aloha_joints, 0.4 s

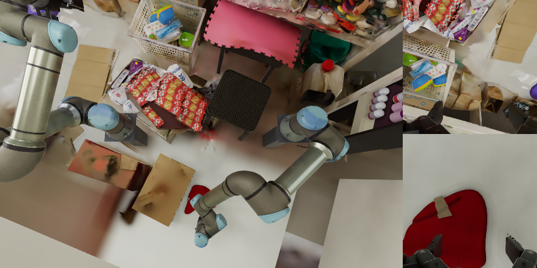R joints 219 -9 62 -125 -102 32, -484 -3 56, 35 -10 -93, -93 -19 -32, 85. L joints 73 -127 111 -103 -83 -16, 369 537 841, 49 -1 -87, -2 100 -2, 88. Camera -267 29 1540, 20 0 -98, 1 -100 0
[1.276, -2.222, 1.938, -1.796, -1.443, -0.277, 1.00, 3.822, -0.159, 1.077, -2.184, -1.788, 0.553, 0.97]

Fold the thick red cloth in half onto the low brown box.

[1.276, -2.222, 1.938, -1.796, -1.443, -0.277, 1.00, 3.823, -0.077, 1.003, -2.193, -1.791, 0.546, 0.97]
